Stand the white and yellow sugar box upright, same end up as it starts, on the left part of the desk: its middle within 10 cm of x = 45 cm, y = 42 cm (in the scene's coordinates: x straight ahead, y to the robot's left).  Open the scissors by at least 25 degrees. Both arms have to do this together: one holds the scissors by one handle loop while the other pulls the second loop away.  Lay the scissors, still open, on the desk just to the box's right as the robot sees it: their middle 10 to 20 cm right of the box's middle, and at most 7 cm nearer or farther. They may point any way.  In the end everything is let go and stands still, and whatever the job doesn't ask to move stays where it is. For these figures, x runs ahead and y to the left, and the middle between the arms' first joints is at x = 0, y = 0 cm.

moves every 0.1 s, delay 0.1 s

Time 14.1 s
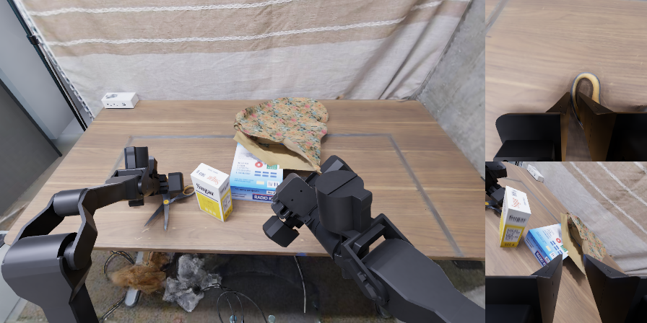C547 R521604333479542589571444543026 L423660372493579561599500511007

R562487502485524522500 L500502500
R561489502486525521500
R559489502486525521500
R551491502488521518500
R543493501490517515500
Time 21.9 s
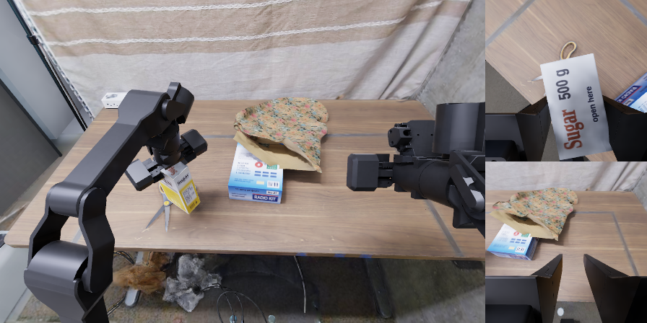C547 R564596335502566575600498499026 L446619350481595524575499566044

L454497506499505500500
L454497505500506500500
L454497505500506501500
L453498506500506501500
L453497506500506501500
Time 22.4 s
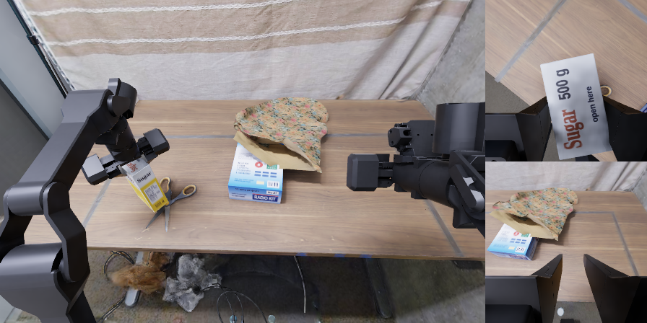C547 R564596335502566575600498499026 L422619353483596523581500559044

L454499506499506500500
L454498506499505500500
L459504504500505501500
L466510504500504501500
L483518503
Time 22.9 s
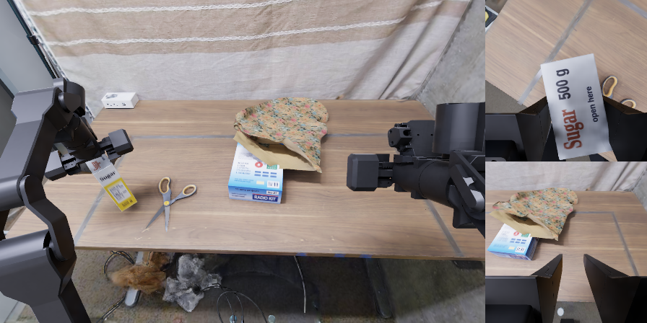C547 R564596335502566575600498499026 L399620355485596523586501551044

L494522501
L501518500
L500511501
L500503501
hold
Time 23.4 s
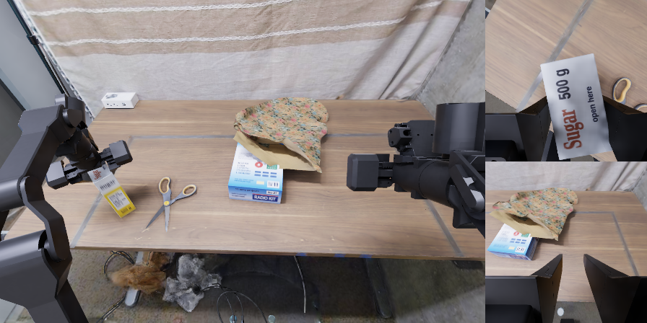C547 R564596335502566575600498499026 L396629356486596523587501550044

hold
hold
L500498500501500500540
L500499500500500500540
L500499500500500500530
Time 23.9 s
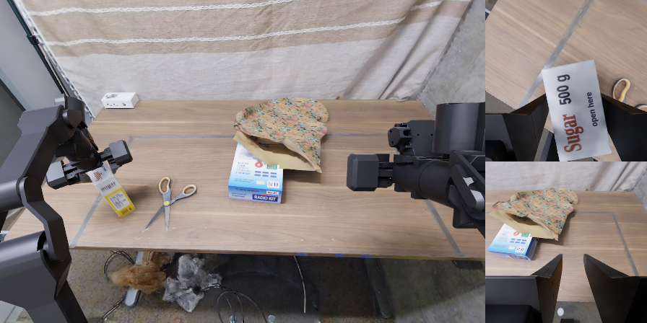C547 R564596335502566575600498499026 L396629356485596524587501550066

L500499501500500499508
L501496499
L502491498
L503479495
L504469494
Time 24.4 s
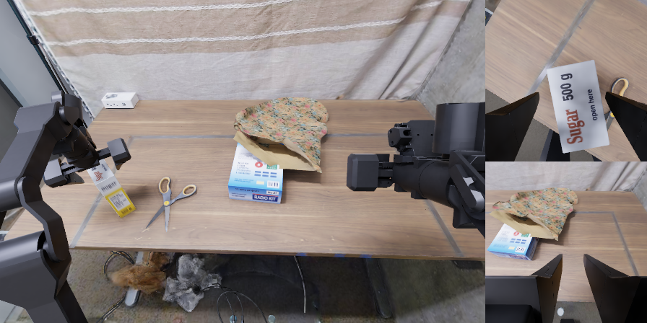C547 R564596335502566575600498499026 L396626355486596524587501550086

L503473495
L502482496
L501493498
hold
hold
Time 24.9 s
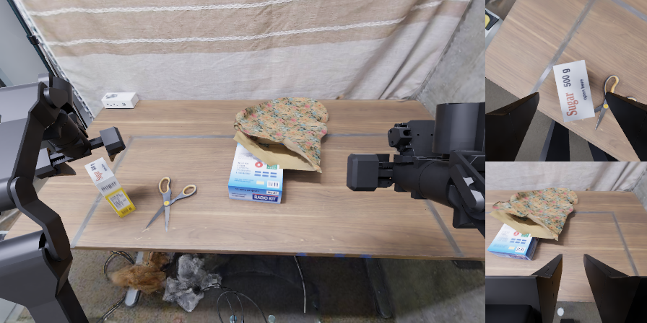C547 R564596335502566575600498499026 L398616353486596524587500550086

hold
hold
hold
hold
hold
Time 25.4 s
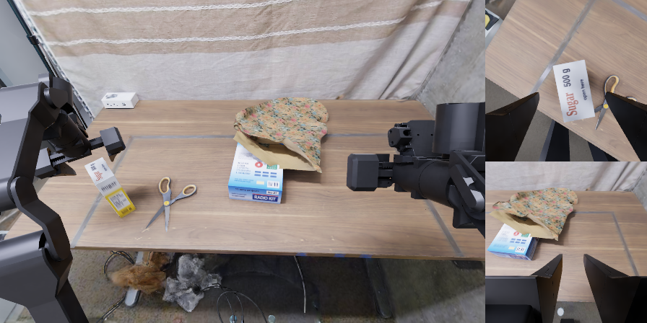C547 R564596335502566575600498499026 L398616353486596524587500550086

hold
hold
hold
hold
hold
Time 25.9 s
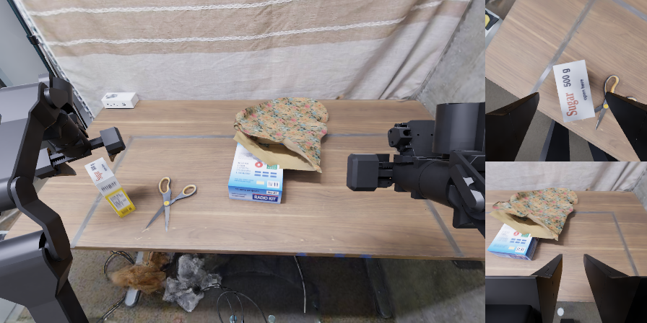C547 R564596335502566575600498499026 L398616353486596524587500550086

hold
hold
